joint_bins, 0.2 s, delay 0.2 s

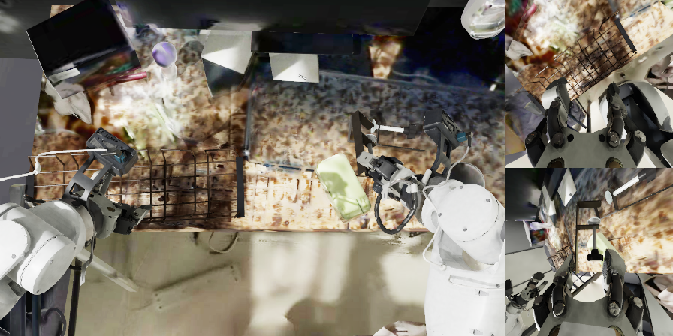R joints -71 -83 95 -93 -46 21 70, 507 -190 111, 55 45 -70, -27 -70 -66, 53. L joints 69 -37 -53 -115 39 12 -53, 417 207 137, 50 -28 -82, -48 -88 0, 66. Camera 187 -12 1055, 30 2 -95, 7 -100 0

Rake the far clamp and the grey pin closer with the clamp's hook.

135 126 115 137 117 131 120 26 128 128 128 128 128 128 128 140
